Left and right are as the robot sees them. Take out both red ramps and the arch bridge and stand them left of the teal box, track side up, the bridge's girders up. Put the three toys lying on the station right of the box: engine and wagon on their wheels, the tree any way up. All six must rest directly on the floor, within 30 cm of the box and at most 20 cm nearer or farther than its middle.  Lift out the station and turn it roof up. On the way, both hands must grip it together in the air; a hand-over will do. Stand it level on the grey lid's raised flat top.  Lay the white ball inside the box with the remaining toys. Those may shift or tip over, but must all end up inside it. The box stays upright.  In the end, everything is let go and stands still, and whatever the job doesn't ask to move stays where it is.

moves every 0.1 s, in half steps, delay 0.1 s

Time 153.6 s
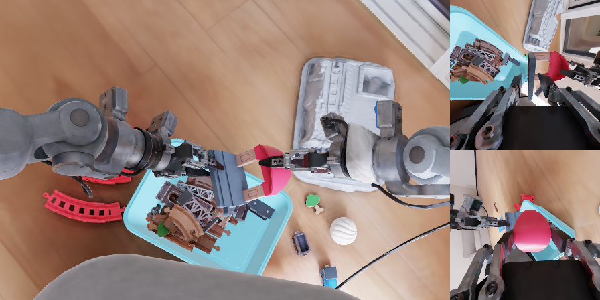C576 R518735304423563511564576512068e621618258 L491734301565576499575436517034e366635272

L455446508
L471464508
R518508510499502494490 L468474515503500504500
R533516520500504488490 L451472521503502506500
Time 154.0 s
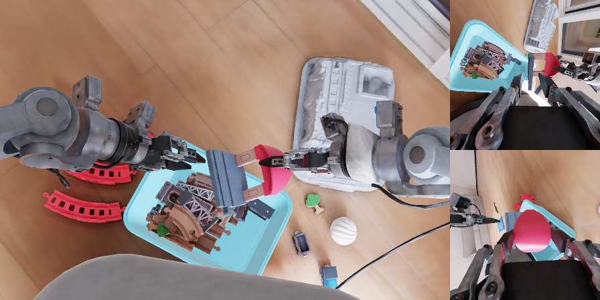C576 R519735304424564511565575512068e621618258 L484727302565576499575436517034e362630265

R535516521500504486490 L454472529503500506500
R542520522500506484490 L454480531503498508500
R555526529501508478490 L446482534505500509500
R559528532501508478490 L441482539505500509500
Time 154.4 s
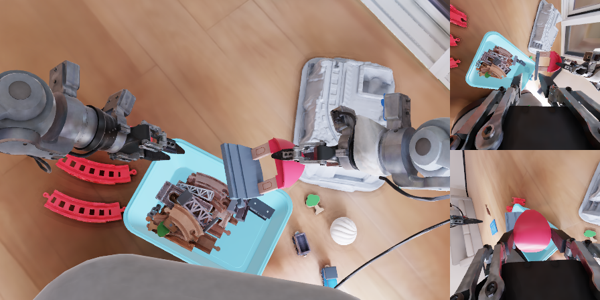C576 R527739309432572513573567510068e621616258 L474723306561579500578440515034e360626260

R557526532501508478490e501500496 L445482538503498508500
R559530532501508476490e502502498 L443482538503498508500
R553524533501508478490 L443484538505500509500
R557524532501508478490 L454486533505500507500
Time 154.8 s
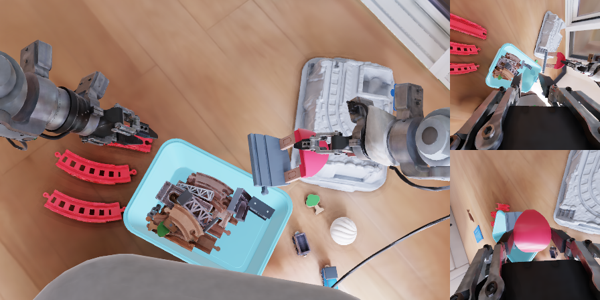C576 R539745315446582517584554506068e621615258 L463720312556583502582445514034e358622256

R557524534501506478490 L465488527503500506500
R557524532501506478490 L469490523503498506500
R559522532501508476490 L482492517
R561520534501508476490 L493496507
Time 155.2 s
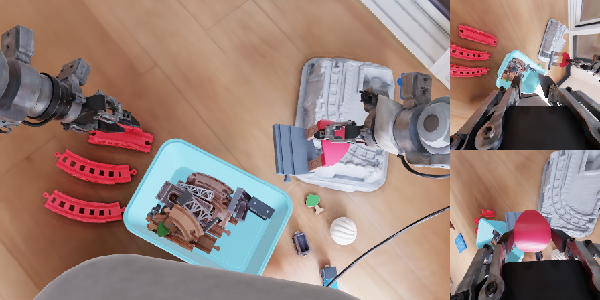C576 R553750323463591520593537501068e620615261 L455718317552585504584448514034e357621253

R555516533501508478490e495506509 L500496502
R559510532503508475490e497506507 L500496502
R559506532503508475490 L501498504
R553502531501508480490 L501498504
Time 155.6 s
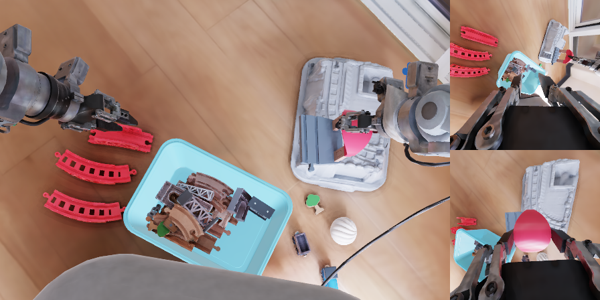C576 R564752328479595523597523497068e619614263 L455718317552585504584448514034e357621253

R553494533503508477490
R561490534502510473490
R548490527501508480490
R535510521502504486490e493514511
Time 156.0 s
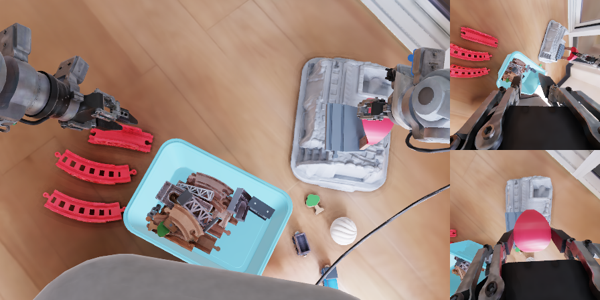C576 R575751334496597525599507491068e617613266 L455718317552585504584448513034e357621253

R528528514502504488490e492526511
R519532507501504492490
R507528505
R503524504
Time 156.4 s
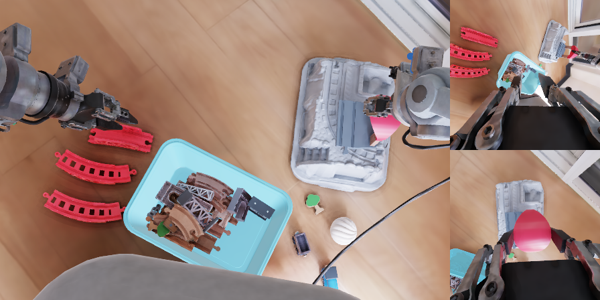C576 R580756337503597526599500488068e615616268 L455718317552585504584448513034e357621253

R498522502
R498518502
R498514502
R496514503
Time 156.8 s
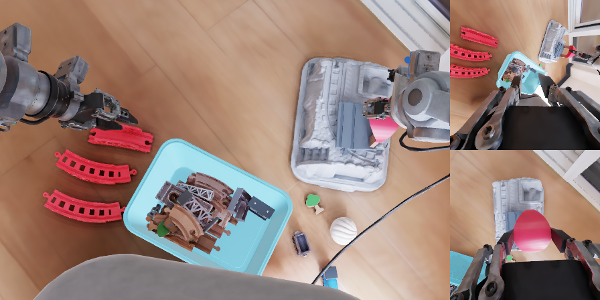C576 R581760337504597525599499488068e614619270 L455718317552585504584448513034e357621253

R496516503
R498516500
R498510500
R498504502
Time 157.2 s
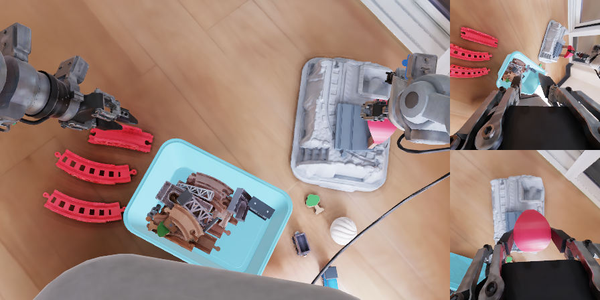C576 R581763337504597525599499488068e613620270 L455718317552585504584448513034e357621253

R496500503
hold
hold
hold
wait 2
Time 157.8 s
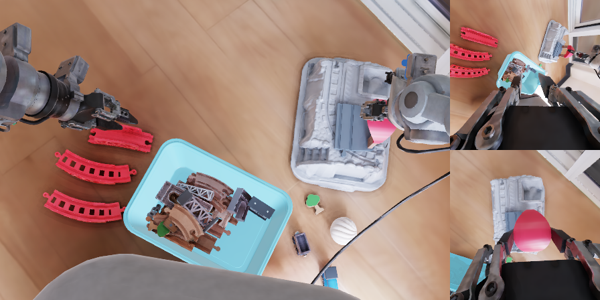C576 R581763337504597526599499488068e613621271 L455718317552585504584448513034e357621253

hold
hold
R500500500500500500521
R500500500500500500521
R500500500500500500518
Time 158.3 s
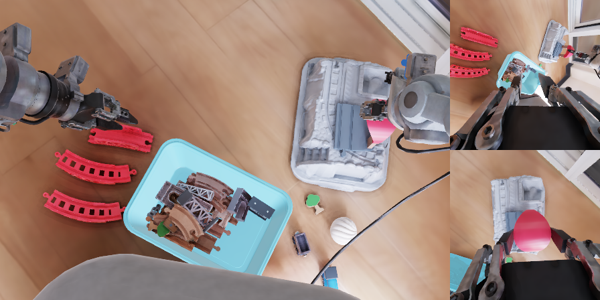C576 R580762337504597526599499488082e613621271 L455718317552585504584448513034e357621253

R500500498500500500506
hold
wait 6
R501482496
R501462490
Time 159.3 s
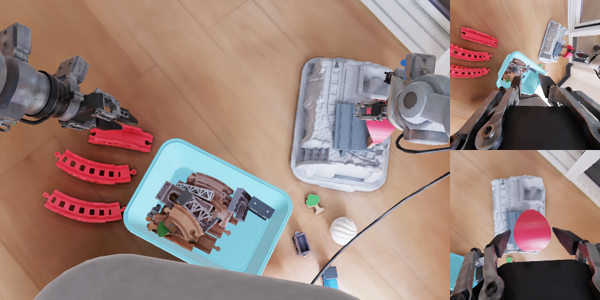C576 R580762337504597526599499488088e613620270 L455718317552585504584448513034e357621253

R495450482
R492452475
R485462454496500503500
R481472438
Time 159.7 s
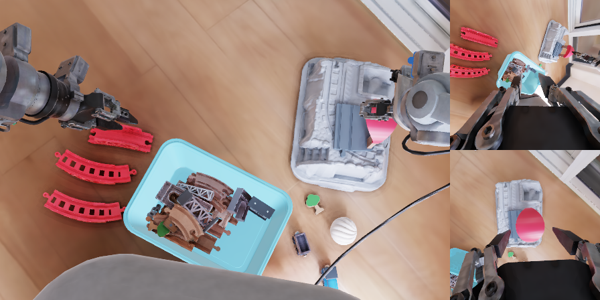C576 R580752332504596526599499488088e618615264 L455718317552585504584448513034e357621253

R477492426496502503500e528508456
R477506424496504503500e526518458
R473512425496504503500
R472516429496502503500
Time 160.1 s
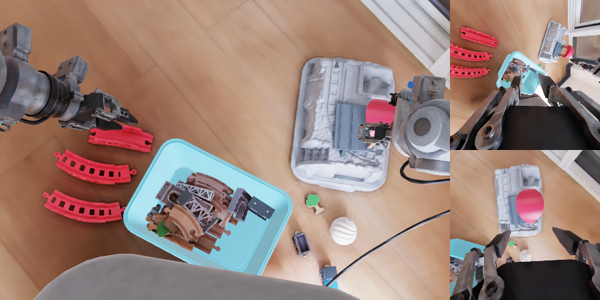C576 R576752318504597524599500485088e622616257 L455718317552585504584448513034e357621253

R475522427494502503500
R481526424494502501500
R482528428494502501500e511528478
R480532428494504501500e509532479
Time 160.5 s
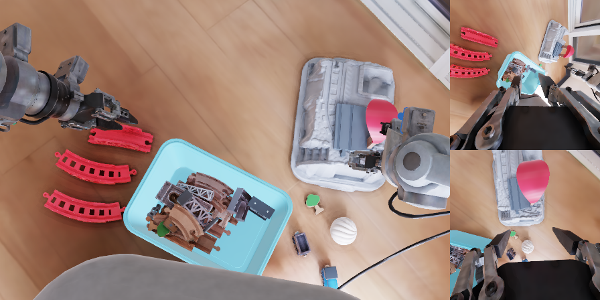C576 R573755306504598522599500484088e624618254 L455718317552585504584448513034e357621253

R478532430494504503500
R476530433494502503500
R482532430494502501500
R482534428494502501500
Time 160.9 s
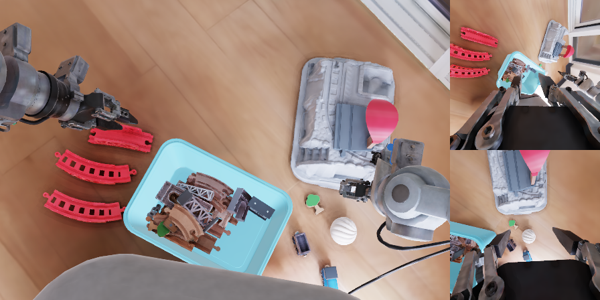C576 R569761293503598518598500481088e624624252 L455718317552585504584448513034e357621253

R480540432494502501500
R481544436494502501500e495540497
R484542444e497540494
R491546467
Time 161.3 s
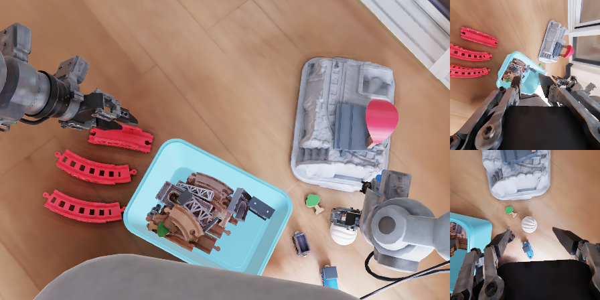C576 R566769281503599515598500480088e624630252 L455718317552585504584448513034e357621253

R498546488498502500500
R498542498
R500534498
R500520498
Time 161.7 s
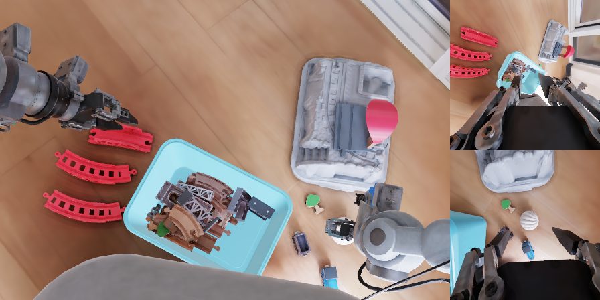C576 R565778277503599514598500479088e622636254 L455718317552585504584448513034e357621253

R500516502
R499518506
R499518504
R499516506
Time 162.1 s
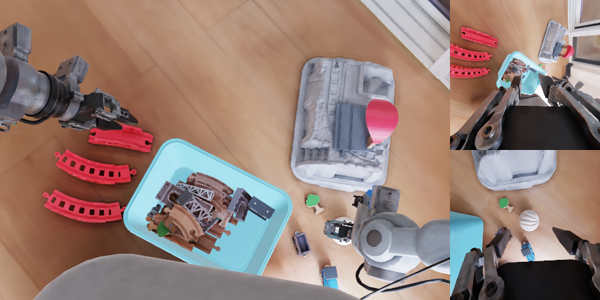C576 R565781277503599514598500479088e621638255 L455718317552585504584448513034e357621253

R499516504
R499516504
R499516504
R497510505e499512494
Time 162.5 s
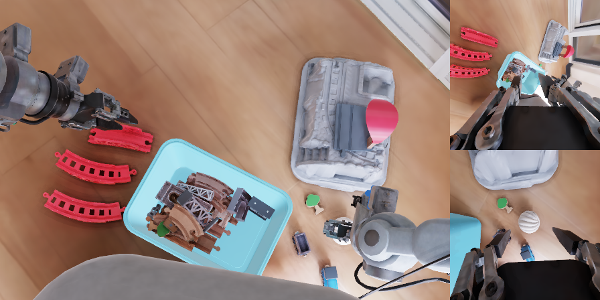C576 R565784277503599514598500479088e620640255 L455718317552585504584448513034e357621253

R496504503e501508492
hold
hold
hold
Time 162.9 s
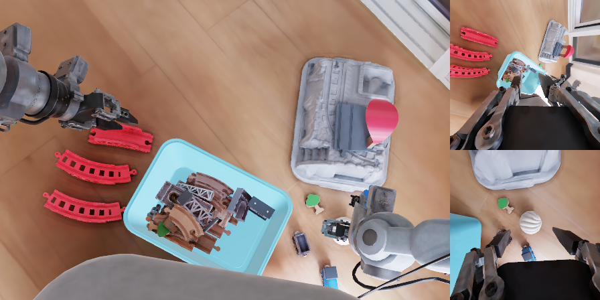C576 R565785278503599514598500479088e619642255 L455718317552585504584448513034e357621253

hold
R502518502
R503538506
R499550506
R499552508
R501550508
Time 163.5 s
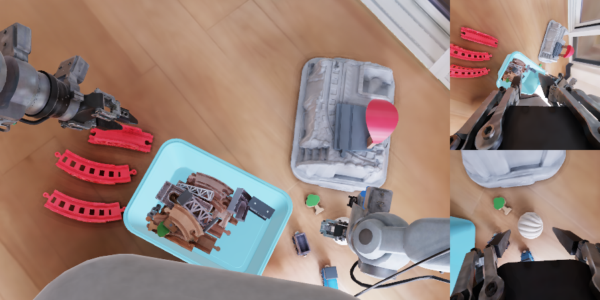C576 R565792278503599514598500479088e617646257 L455718317552585504584448513034e357621253

R501546508
R501528506500500500460e492524497
R498510502500500500460e499512492
R498500502500502500460
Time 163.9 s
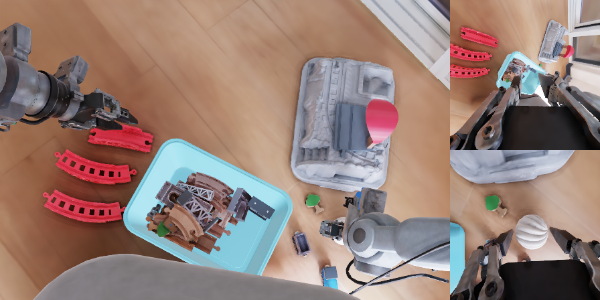C576 R565799279503599514598500479059e614651258 L455718317552585504584448513034e357621253

R500500500500500500460
R500500500500500500460
R500500500500500500460
R500486500
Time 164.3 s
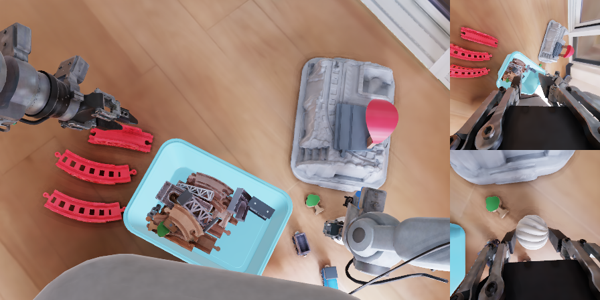C576 R565799280503599514598500479059e614651257 L455718317552585504584448513034e357621253

R500472500
R498460500
R496456499
R496436499
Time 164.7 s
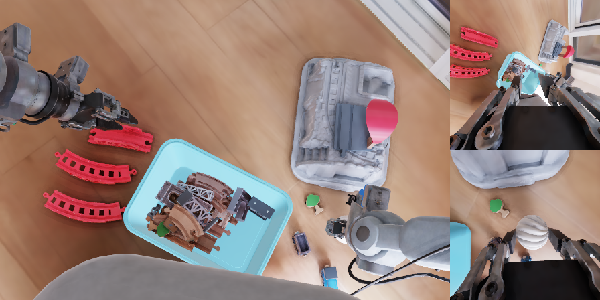C576 R566792280504599514598499478059e618646255 L455718317552585504584448513034e357621253

R496418499
R492406499e536452456
R490404499e537454448
R488416502
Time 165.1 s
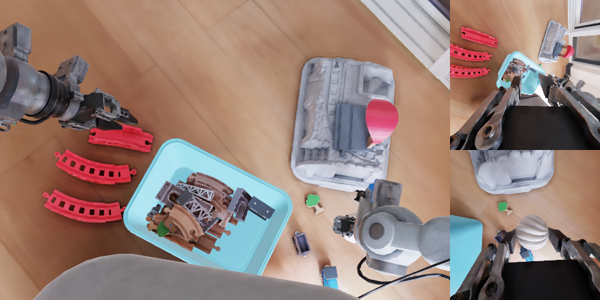C576 R567775279504599513598498478059e623637249 L455718317552585504584448513034e357621253

R489430506
R490462501
R492488501
R496498501
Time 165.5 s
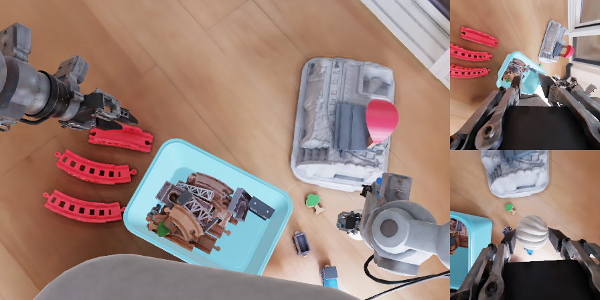C576 R566767280504599514598499479059e626633245 L455718317552585504584448513034e357621253

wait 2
R474488500498498500490
R449476497496494501490
R427468500498492502490
R429466500498492502490
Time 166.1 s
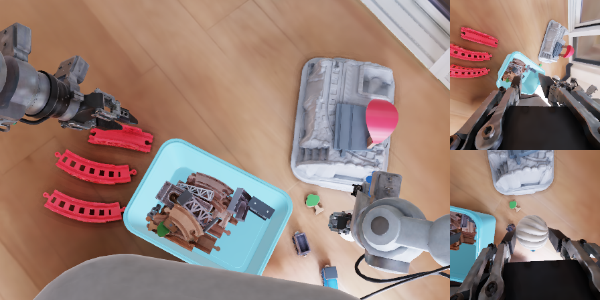C576 R560764279504599512598499481059e625633248 L455718317552585504584448513034e357621253

R429468498498492502490
R430468502498492502490e480520531
R427466498496492503490e478522531
R427468496496492503490
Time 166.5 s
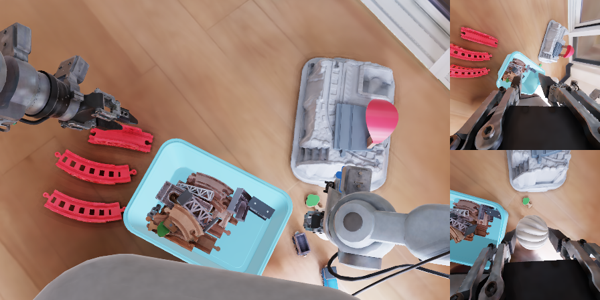C576 R547758279503599510599499486059e620636256 L455718317552585504584448513034e357621253

R427468496498490502490
R429468498498492502490
R429466498496492503490
R429468500498492502490
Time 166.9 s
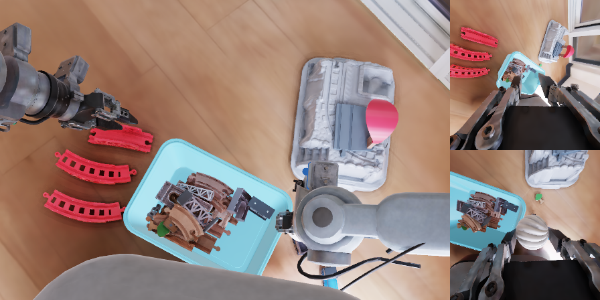C576 R533752277501600507600499491059e614640264 L455718317552585504584448513034e357621253

R429470500499492504490
R429472498497492505490
R429476500497494505490
R425482501499496506490
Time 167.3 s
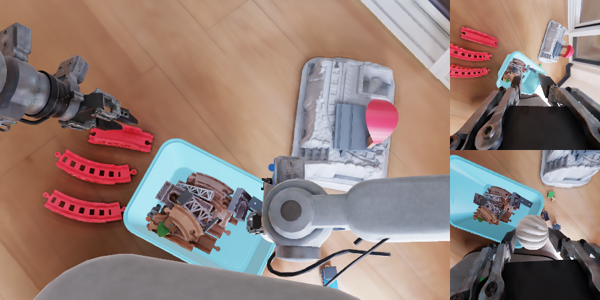C576 R517745276498600504600502497059e605643274 L455718317552585504584448513034e357621253

R429486500499496506490
R435512495496500513490
R439536499497506519490
R457540496496506517490
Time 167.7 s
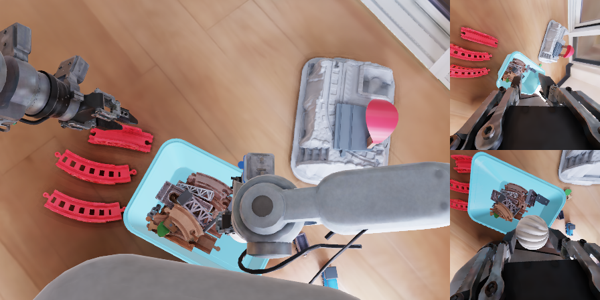C576 R503747276489599503599511497059e599647277 L455718317552585504584448513034e357621253

R477550495498506514490
R492568497500508512490
R503574493497508508490
R503572493496506503490
